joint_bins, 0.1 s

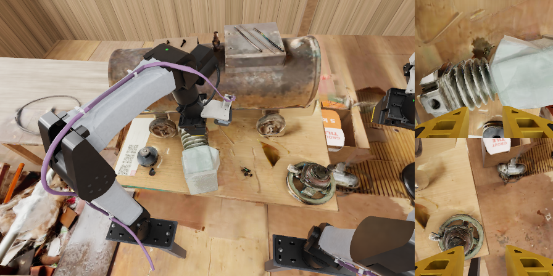R joints -24 77 96 -84 -5 -12, 254 -350 297, 43 -10 -90, -20 -98 1, 29. L joints -29 93 91 -80 4 59, 270 87 197, 9 -13 -99, -100 -4 -8, 23. Camera -90 -20 694, 54 14 -83, 14 -99 -7

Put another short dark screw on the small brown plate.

128 128 128 128 128 128 79 121 133 129 131 128 130 61
